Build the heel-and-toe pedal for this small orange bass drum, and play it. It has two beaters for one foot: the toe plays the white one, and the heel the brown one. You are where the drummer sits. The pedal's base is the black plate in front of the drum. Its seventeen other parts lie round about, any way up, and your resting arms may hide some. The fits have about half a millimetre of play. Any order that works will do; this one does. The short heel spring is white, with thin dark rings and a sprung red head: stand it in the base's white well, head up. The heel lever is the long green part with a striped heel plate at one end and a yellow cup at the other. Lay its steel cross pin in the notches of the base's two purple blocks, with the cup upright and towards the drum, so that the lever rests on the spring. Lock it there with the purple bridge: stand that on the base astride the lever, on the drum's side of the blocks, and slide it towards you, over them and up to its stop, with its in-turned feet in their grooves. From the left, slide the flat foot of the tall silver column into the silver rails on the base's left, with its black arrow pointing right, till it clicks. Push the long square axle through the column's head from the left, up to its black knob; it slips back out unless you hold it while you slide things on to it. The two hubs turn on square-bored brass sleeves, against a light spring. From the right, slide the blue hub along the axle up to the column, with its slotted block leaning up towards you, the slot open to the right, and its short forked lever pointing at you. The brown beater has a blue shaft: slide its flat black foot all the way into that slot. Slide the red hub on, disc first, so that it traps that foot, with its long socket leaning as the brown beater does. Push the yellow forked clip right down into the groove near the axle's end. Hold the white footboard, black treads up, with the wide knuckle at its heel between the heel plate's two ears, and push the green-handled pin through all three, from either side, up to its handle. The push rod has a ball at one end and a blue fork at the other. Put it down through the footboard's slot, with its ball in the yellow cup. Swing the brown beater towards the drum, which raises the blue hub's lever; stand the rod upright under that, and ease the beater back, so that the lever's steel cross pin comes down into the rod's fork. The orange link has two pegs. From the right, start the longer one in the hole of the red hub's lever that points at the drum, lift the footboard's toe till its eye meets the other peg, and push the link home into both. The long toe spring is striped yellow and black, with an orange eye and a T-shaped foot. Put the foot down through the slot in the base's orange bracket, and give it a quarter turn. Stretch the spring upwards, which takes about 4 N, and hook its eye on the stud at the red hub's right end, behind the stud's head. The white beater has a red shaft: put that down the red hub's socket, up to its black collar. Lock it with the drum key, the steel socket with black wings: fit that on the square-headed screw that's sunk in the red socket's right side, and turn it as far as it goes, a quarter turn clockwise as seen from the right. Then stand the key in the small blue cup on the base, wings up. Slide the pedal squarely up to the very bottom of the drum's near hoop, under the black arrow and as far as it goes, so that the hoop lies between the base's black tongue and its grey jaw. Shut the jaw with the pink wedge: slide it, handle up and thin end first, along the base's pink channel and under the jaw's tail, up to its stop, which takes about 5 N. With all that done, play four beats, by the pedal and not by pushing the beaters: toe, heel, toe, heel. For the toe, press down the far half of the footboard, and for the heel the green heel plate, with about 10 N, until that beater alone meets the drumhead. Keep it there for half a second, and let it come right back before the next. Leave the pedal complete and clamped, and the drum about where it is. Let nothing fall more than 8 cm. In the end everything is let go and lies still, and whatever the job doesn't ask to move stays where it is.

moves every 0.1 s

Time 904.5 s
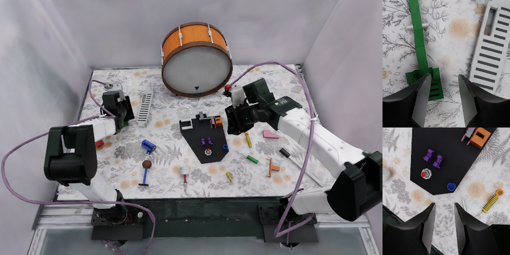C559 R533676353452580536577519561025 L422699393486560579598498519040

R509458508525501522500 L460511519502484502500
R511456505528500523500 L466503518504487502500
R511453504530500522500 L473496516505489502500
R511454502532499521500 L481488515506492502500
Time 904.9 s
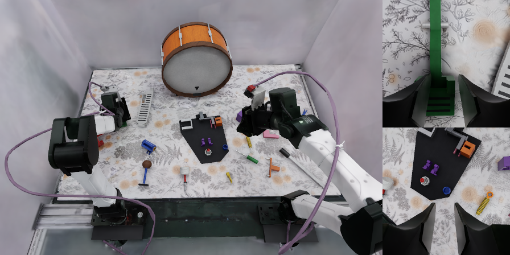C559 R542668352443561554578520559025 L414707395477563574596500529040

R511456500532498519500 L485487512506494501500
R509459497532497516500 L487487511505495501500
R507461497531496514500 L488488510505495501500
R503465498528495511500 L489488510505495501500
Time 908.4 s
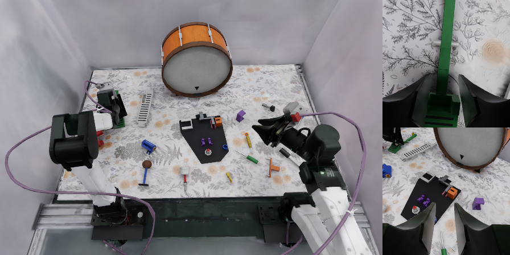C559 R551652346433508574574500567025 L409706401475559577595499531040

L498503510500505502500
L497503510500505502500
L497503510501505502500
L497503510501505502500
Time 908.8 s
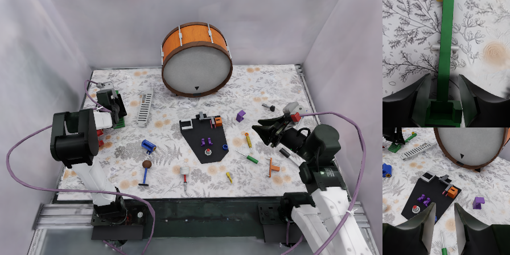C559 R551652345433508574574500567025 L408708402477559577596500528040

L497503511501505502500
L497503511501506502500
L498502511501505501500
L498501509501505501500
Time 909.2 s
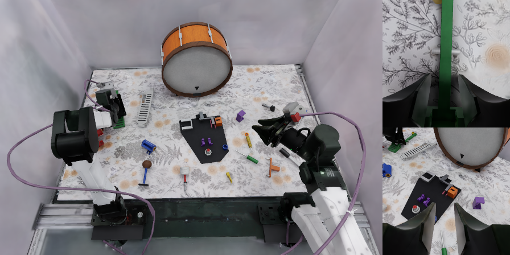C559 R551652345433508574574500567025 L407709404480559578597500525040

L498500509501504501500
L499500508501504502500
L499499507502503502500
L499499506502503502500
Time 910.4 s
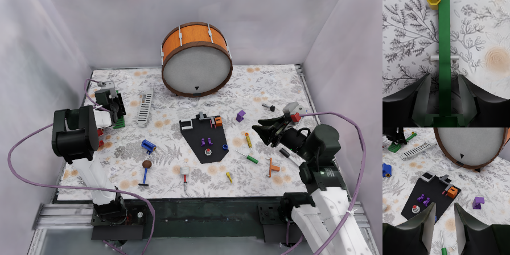C559 R551652346433508574574500567025 L407710406482558579598501521040

hold
L500499500500499500460
L500499500500499500460
L500500500500499500475
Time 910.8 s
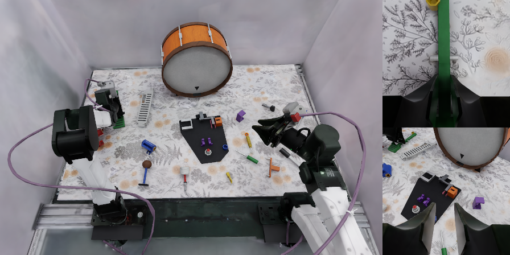C559 R551652346433508574574500567025 L407710406482558580598501521016

L500500500499499500485
L500500500500499500484
L500500500499499500484
hold
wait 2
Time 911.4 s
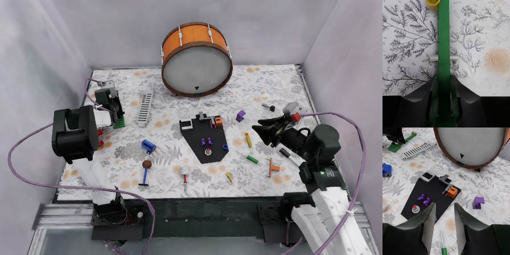C559 R551652346433508574574500567025 L407710406482558579598501521016

hold
hold
R505499503498503500500 L500495500
R509499507497506499500 L500491500
R521498512494512497500 L501480500
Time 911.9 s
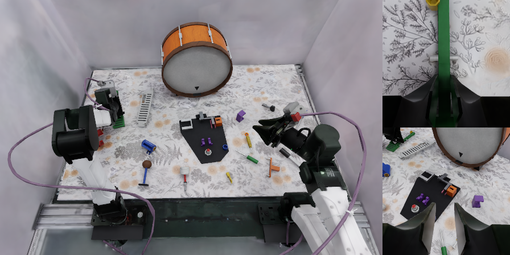C559 R552653346435510575576501565025 L407709406482559579598501521016

R530494517491517496500 L503470499
R538492519489520495500 L511458495500500499490
R540495517487521495500 L518448492501500498490
R532500511489516496500 L518452493
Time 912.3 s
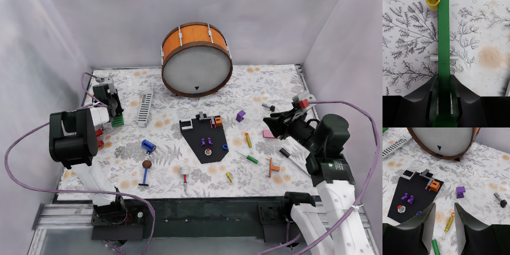C559 R562650351450519585586503550025 L409702405482561577598501521016

R529502506489514496500 L524456489501500497490
R527502503489513496500 L526464483498500496490
R529498503490514496500 L530467477496500496490
R522497503493511496500 L522471482498500497490
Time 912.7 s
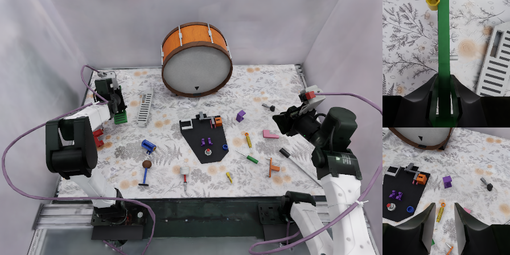C559 R571650353463529588593505538025 L417693401486564576598499520016

R522499501492511496500 L522469481499499497490
R524500499491512496500 L521469478499498497490
R529497499490513496500 L524467472498498497490
R523496500493511497500 L519471479499498497490
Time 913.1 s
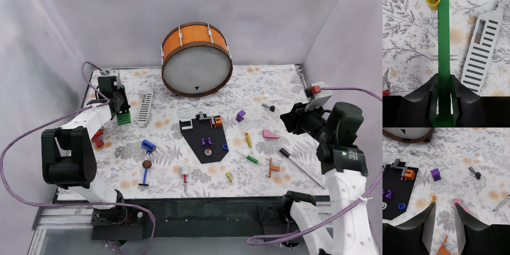C559 R578650353474537589596505526025 L424686395487566574598497519016

R524498497491511497500 L524475480499499497490
R525499494490511496500 L528481481497498496490
R528496494490512496500 L531486478496498496490
R529496493490513496500 L538487480496499496490
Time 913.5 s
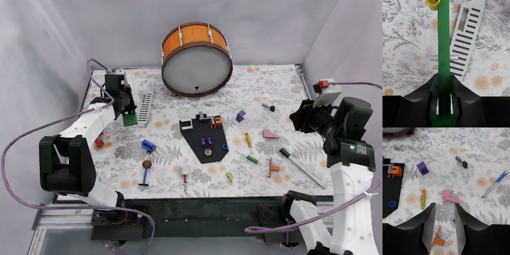C559 R585650352485545588599504515025 L433682390490570571598495518016

R526498491490512496500 L540488483497498497490
R524499489489511496500 L541491485497497497490
R518498491492508497500 L528493489498496498490
R513497493494506498500 L527496487498496498490
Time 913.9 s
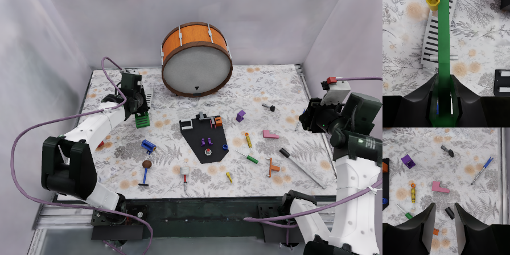C559 R592650350496554584600502504025 L447680386493572569598493516016

R509498494495504498500 L528498486497496498490
R509497495496504498500 L534499484497496499490
R507495497498503498500 L528498487497497499490
R505495498 L528500485497496500490
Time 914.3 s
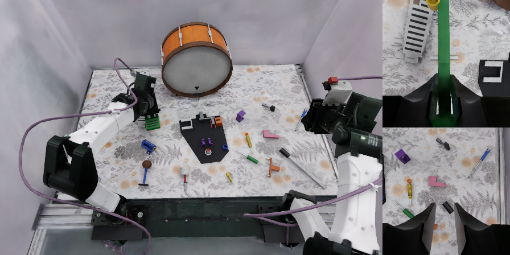C559 R594651349498558582600502501025 L457679382495574568598492516016

R503494499 L526503483496495501490
R502493500 L531503479496495501490
R502493501 L525502483497497501490
R502492501 L523501481498497501490
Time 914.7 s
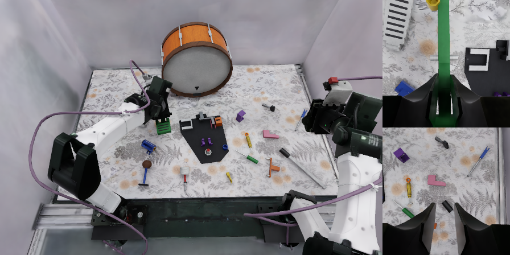C559 R594651348499558581600501500025 L469680377496576565598492516016

R501494501 L523501480498496502490
R501497501 L527500476499496503490
L523500481499497503490
L521500478499496503490
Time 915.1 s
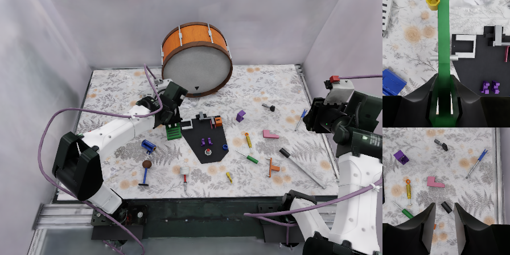C559 R594650349500557582600501500025 L479679370496577564599493515016

L519500477500496504490
L522499473500496504490
L517500477500497504490
L517500477501497504490
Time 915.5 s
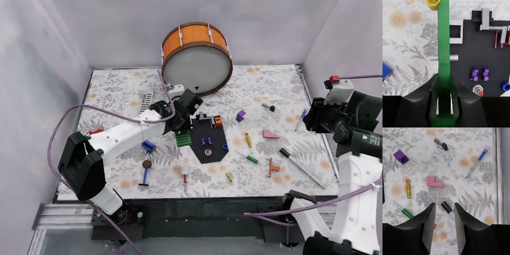C559 R594650349500558582600501500025 L487679363496577564599494513016

L516502477502496505490
L519502476503496505490
L525510479503498505490
L525518486504498505490
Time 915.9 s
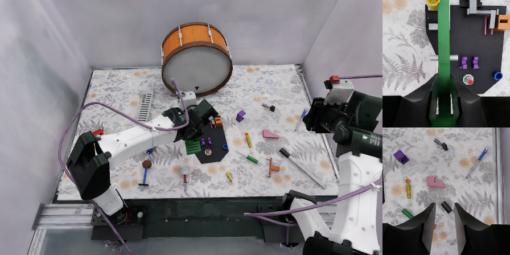C559 R594650349500558582600501500025 L496680356496576565599495512016

L521522493504497505490
L520527498505497504490
L521524502506497502490
L521520504507497501490
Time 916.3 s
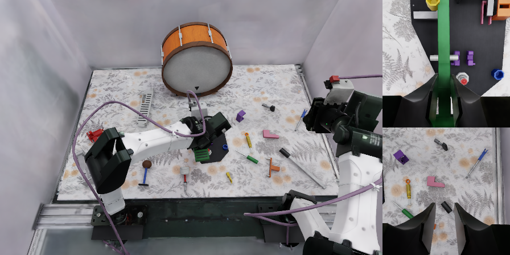C559 R594650349500558582600501500025 L504689353493575565599499512016

L517514504507498501490
L513511504507498500490
L509508504506498500490
L507507504506498501490
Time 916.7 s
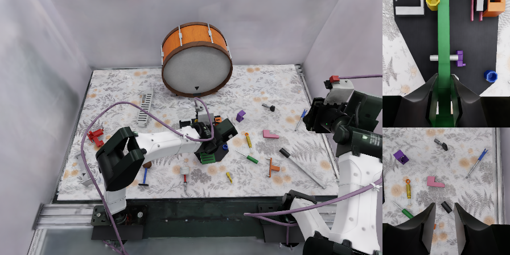C559 R594650349500558582600501500025 L510695353494573568599498511016

L505508502505498502490
L504507501504499502490
L503505502504499502490
L501501503504498502490
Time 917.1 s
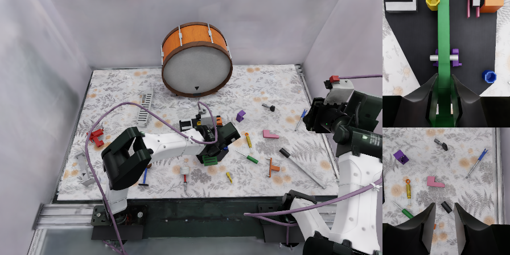C559 R594650349500558582600501500025 L512698353494573568599498511016

L500502502504498502490
L501503501504498502490
L500503501504499502490
L499503501504499502490
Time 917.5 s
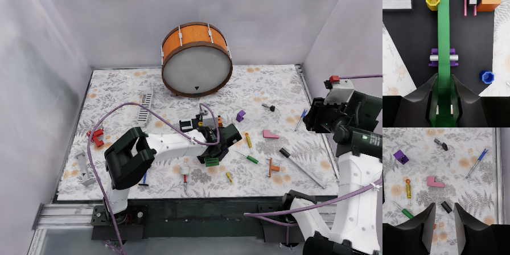C559 R594650349500558582600501500025 L514699353494572569599498511016

L497501502504499502490
L495500502504498503490
L494500501503498504490
L493501501503498504490
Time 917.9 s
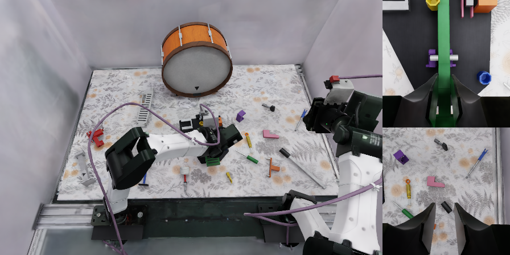C559 R594650349500558582600501500025 L515700353495572570599497511016

L493500501503499504490
L493500500502499503490
L494500500501499503490
L495501499
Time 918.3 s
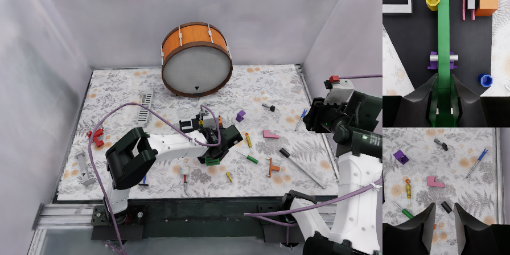C559 R594650349500558582600501500025 L514699354493570571599498512016

L495502498
L497502498
L498502498
L499502499
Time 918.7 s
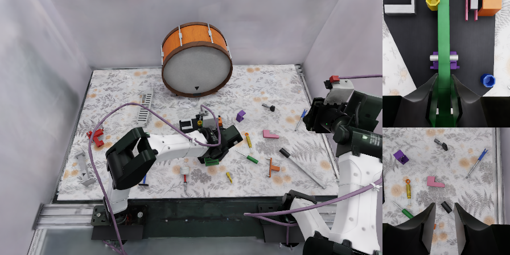C559 R594650349500558582600501500025 L513699353492570571599499512016

L499501499
hold
L500503499
L501504499501501500490
L501507498
L501510498501501499490
L501510499
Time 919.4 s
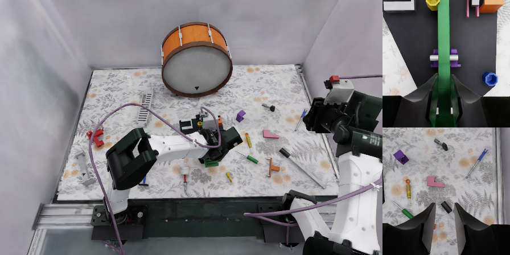C559 R594650349500558582600501500025 L513700352492570571599500511016

L501509500
L502507501
L502506501
L501505501
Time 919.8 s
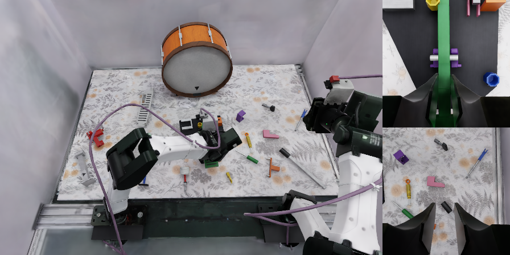C559 R594650349500558582600501500025 L513702352492570571599499511016

L501504501
L501504501
L501504500
L500504500
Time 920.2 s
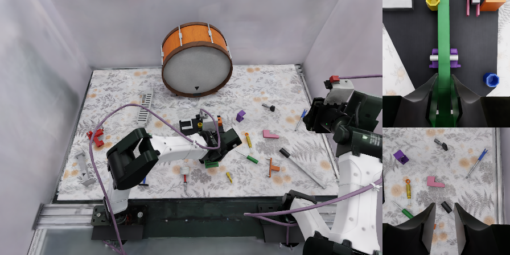C559 R594650349500558582600501500025 L513702352493569572599499511016

L500502500
hold
hold
hold
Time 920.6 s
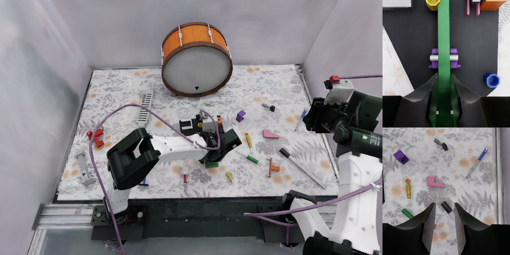C559 R594650349500558582600501500025 L513703352493569572599498511016

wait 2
L500501500
hold
L500502500
L501503500
L501503500
L501503500501500500490
L500503500
L500503501
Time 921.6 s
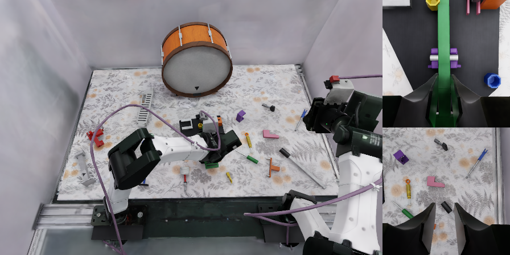C559 R594650349500558582600501500025 L514704352493569572599499511016

L500505501
L500506501
L500506501
L500506500
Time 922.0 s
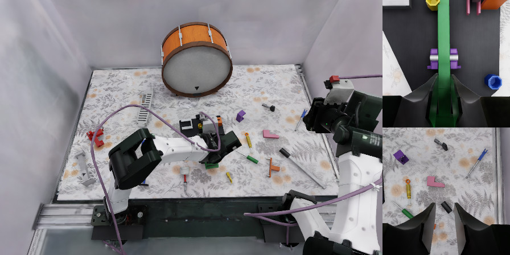C559 R594650349500558582600501500025 L514705353493568573599498511016

L500505500
L500505500
L500505500
L500505500
L500505500
L500505500
